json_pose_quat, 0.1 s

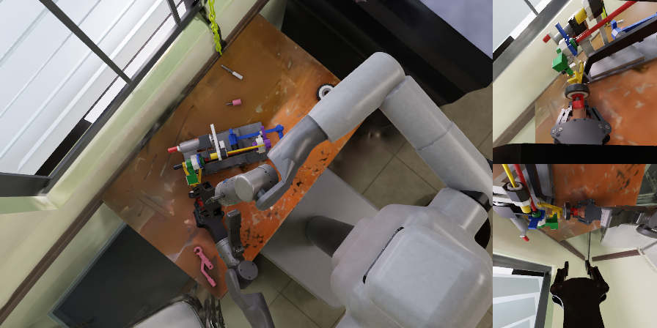R 434 171 263, 30 49 -82, -88 48 -4, 42. L 441 185 42, 89 -30 -35, -45 -73 -51, 28. Camera 368 78 1330, 3 -6 -100, -78 -62 1
{"right": {"position": [0.434, 0.171, 0.263], "rotation": [0.270, -0.493, 0.816, 0.139], "gripper": 0.042}, "left": {"position": [0.441, 0.185, 0.042], "rotation": [0.070, -0.738, 0.361, -0.565], "gripper": 0.028}}

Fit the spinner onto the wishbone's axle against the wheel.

{"left": {"position": [0.439, 0.183, 0.041], "rotation": [0.137, -0.710, 0.386, -0.573], "gripper": 0.000}}
